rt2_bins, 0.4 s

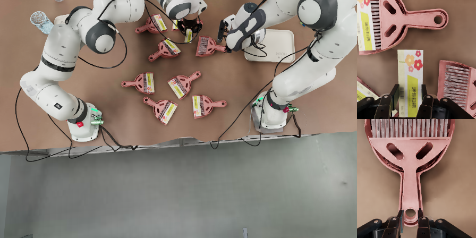R 350 -320 19, 2 10 -99, 97 -26 0, 24. L 435 -98 73, 1 -1 -100, -23 -97 1, 40. Camera -315 8 1161, 22 -1 -98, -7 -100 -1

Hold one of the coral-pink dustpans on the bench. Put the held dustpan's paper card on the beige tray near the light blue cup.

0 128 128 128 128 128 128 254 145 172 127 128 128 134 142
